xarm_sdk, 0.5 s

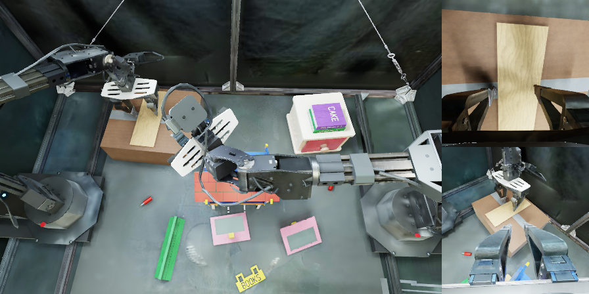R 131 109 287, 66 61 -44, 72 -68 12, 16. L 262 253 118, -1 -18 -98, -5 -98 18, 56. Camera -154 8 792, 42 3 -91, 3 -100 -1
right.set_servo_cartesian([130.6, 108.9, 286.6, 164.8, -62.7, 60.0])
right.set_gripper_position(234)
left.set_servo_cartesian([261.9, 252.9, 117.9, 169.4, 0.2, -2.7])
left.set_gripper_position(800)

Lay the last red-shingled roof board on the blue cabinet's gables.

right.set_gripper_position(229)
left.set_servo_cartesian([258.6, 238.9, 117.7, 169.3, 0.1, -3.1])
left.set_gripper_position(811)
